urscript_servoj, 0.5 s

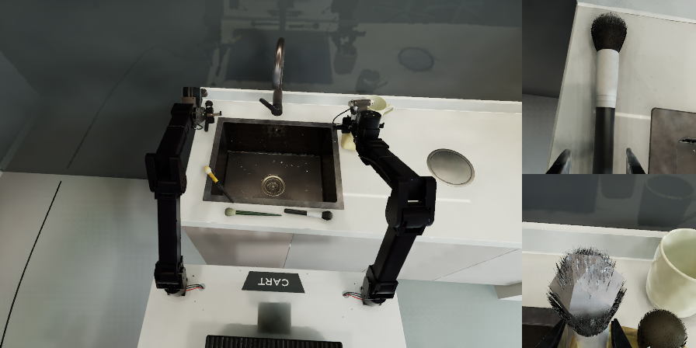R joints 3 112 81 8 5 -4, 583 -274 120, 91 0 -41, 3 -100 7, 30. L joints 0 139 127 -38 1 -6, 624 297 50, 63 -2 -78, 7 -99 9, 35. Camera -143 34 912, 51 2 -86, 4 -100 0
servoj([0.0481, 1.9513, 1.4165, 0.1437, 0.0804, -0.0634]) # right
rq_move(168) # right
servoj([0.0027, 2.4235, 2.2185, -0.6712, 0.0217, -0.1118]) # left
rq_move(152) # left

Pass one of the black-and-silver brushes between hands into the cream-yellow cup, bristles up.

servoj([0.0530, 1.6349, 1.1750, 0.0874, 0.0703, -0.0463]) # right
rq_move(165) # right
servoj([-0.0175, 2.6351, 2.4268, -0.6494, -0.0225, -0.0793]) # left
rq_move(150) # left
